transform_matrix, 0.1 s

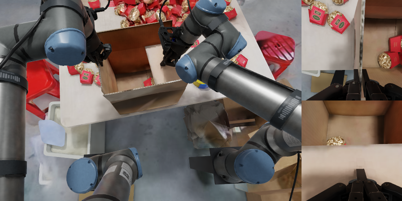R 431 -12 231, -7 42 -90, 98 19 1, 0. L 393 237 320, 1 -1 -100, 15 -99 1, 7. Camera 39 54 879, 33 0 -94, -5 -100 -1
right matrix: -0.172 0.982 -0.073 0.431 0.888 0.187 0.420 -0.012 0.426 0.007 -0.905 0.231; gripper: 0.000
left matrix: 0.989 0.146 0.005 0.393 0.146 -0.989 -0.014 0.237 0.003 0.015 -1.000 0.320; gripper: 0.007

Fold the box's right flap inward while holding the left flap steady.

right matrix: -0.172 0.982 -0.077 0.430 0.889 0.188 0.417 -0.012 0.424 0.003 -0.906 0.228
left matrix: 0.989 0.146 -0.005 0.393 0.146 -0.989 -0.023 0.234 -0.009 0.022 -1.000 0.320; gripper: 0.044
